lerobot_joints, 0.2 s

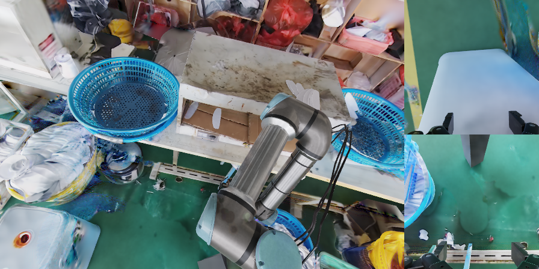R joints 38 -9 132 -213 -90 -22, 293 -469 590, 0 -1 -100, 50 86 -1, 87. L joints 127 31 17 -115 -108 161, 457 720 336, -12 -48 -87, 88 -46 13, 76. Camera 62 -60 1703, 48 -29 -83, -33 -93 13
{"right_j1.pos": 38.0, "right_j2.pos": -9.1, "right_j3.pos": 131.6, "right_j4.pos": -212.9, "right_j5.pos": -90.4, "right_j6.pos": -21.7, "right_grip.pos": 100, "left_j1.pos": 127.2, "left_j2.pos": 30.9, "left_j3.pos": 17.3, "left_j4.pos": -114.6, "left_j5.pos": -108.0, "left_j6.pos": 160.8, "left_grip.pos": 87}

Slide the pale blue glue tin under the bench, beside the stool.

{"right_j1.pos": 38.0, "right_j2.pos": -9.1, "right_j3.pos": 131.6, "right_j4.pos": -212.9, "right_j5.pos": -90.4, "right_j6.pos": -21.7, "right_grip.pos": 100, "left_j1.pos": 126.6, "left_j2.pos": 28.9, "left_j3.pos": 22.3, "left_j4.pos": -117.7, "left_j5.pos": -108.2, "left_j6.pos": 160.2, "left_grip.pos": 100}
